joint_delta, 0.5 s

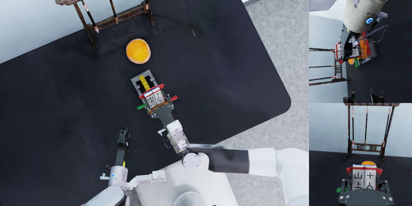R joints 24 21 -74 -93 31 -8 -61, 474 10 132, 99 16 -5, 16 -99 0, 59. L joints -68 66 121 -124 0 37 25, 391 152 109, 80 -38 -46, -47 6 -88, 39. Camera 332 64 1274, 11 -4 -99, -34 -94 0

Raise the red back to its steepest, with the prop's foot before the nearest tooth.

R481497513507488498512460 L500500500500500500500501
